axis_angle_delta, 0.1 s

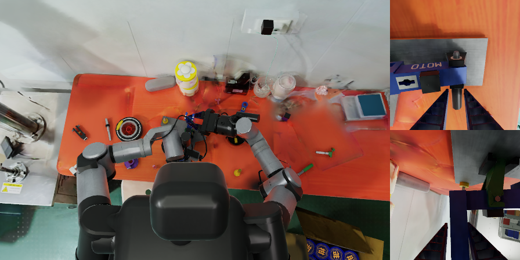R 460 -16 107, 33 81 -48, -94 26 -21, 31. L 301 53 40, 0 -2 -100, -97 25 0, 25. Camera 41 -34 1244, 31 0 -95, -1 -100 0

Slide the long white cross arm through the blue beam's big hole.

right position: -0.1 -0.2 -0.2; rotation: -0.62 0.68 0.39 0.3; gripper: 3.2
left position: 0.0 0.3 -0.1; rotation: 0.81 0.19 0.56 0.4; gripper: 2.7
